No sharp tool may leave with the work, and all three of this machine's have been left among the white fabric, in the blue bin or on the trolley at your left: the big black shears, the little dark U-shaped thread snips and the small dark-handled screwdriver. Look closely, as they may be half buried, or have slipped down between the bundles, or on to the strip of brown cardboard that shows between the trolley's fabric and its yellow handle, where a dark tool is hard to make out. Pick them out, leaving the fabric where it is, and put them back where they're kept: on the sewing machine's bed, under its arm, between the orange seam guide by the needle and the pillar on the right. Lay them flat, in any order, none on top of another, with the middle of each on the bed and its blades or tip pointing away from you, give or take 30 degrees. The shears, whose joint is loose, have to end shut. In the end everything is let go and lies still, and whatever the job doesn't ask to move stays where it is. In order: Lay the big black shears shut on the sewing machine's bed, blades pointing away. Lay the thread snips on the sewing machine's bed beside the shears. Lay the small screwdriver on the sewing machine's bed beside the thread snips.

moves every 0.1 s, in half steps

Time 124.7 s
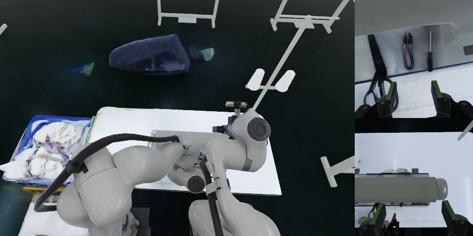C557 R563702365498587549600501502090e552659215 L532775343507588548599500485060e456635286

hold
hold
hold
hold
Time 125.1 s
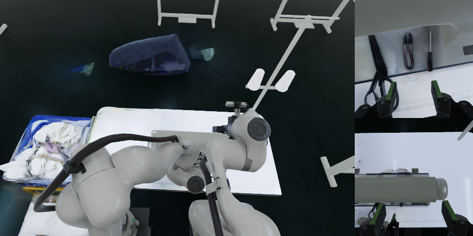C557 R563702365498587549600501502090e552659215 L532775343507587548599500484060e455634285

hold
hold
hold
hold
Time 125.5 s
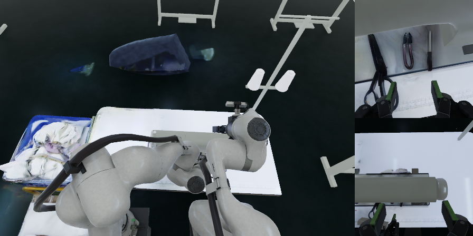C557 R563702365498587549600501502090e552659215 L532775343507587548599500484060e455634285

hold
hold
hold
hold
